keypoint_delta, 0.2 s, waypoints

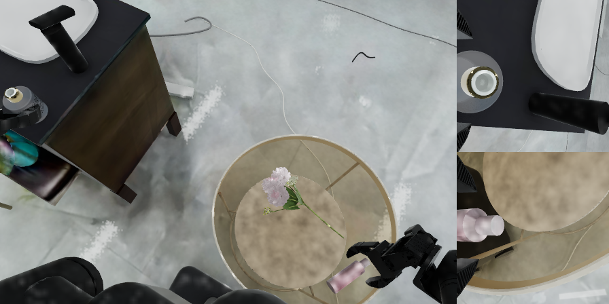R 391 969 8, -29 94 -18, 53 0 -85, 76. L -497 631 381, 16 64 75, 98 0 -21, 93. Camera 989, 0 93 37, 100 0 0

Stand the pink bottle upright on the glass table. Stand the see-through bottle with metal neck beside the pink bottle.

R498508499522500463477500535 L502507508459500509540501492
